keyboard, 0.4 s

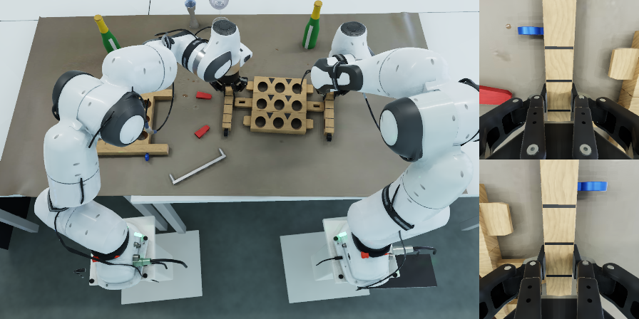R 309 1130 725, 1 100 0, 100 -1 -9, 31. L -56 1145 753, 0 100 0, 100 0 -6, 31. Camera 1160, -1 92 39, 100 2 0

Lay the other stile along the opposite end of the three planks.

R> w1 x31 L> x31
